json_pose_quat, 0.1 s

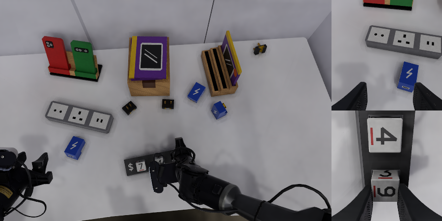R 248 -86 41, 43 3 -90, 90 11 43, 26. L 252 278 166, 71 -7 -70, -11 -99 -1, 47. Camera 100 -34 799, 37 -3 -93, -7 -100 0
{"right": {"position": [0.248, -0.086, 0.041], "rotation": [0.152, 0.649, 0.729, 0.157], "gripper": 0.026}, "left": {"position": [0.252, 0.278, 0.166], "rotation": [0.017, 0.921, -0.051, 0.385], "gripper": 0.047}}

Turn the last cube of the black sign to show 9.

{"right": {"gripper": 0.017}, "left": {"rotation": [0.016, 0.921, -0.051, 0.385], "gripper": 0.048}}
